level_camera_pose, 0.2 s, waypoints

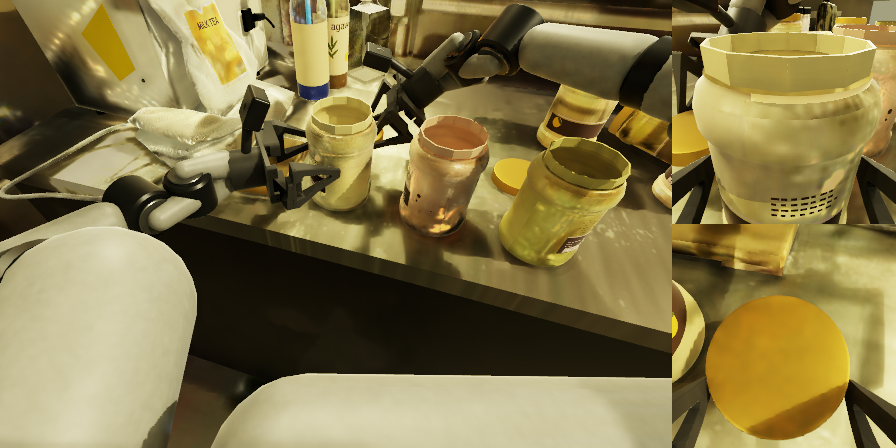R 64 323 535, -69 73 5, 7 0 100, 87. L -21 293 413, 95 5 32, 32 0 -95, 89. Base. Camera 377, 0 73 68, 100 0 0
R516581384431573505507500600087 L495573353595505532532500405089 B500500500

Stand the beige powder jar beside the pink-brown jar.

R516584384432573505506500600068 L495573353595504532532500405068
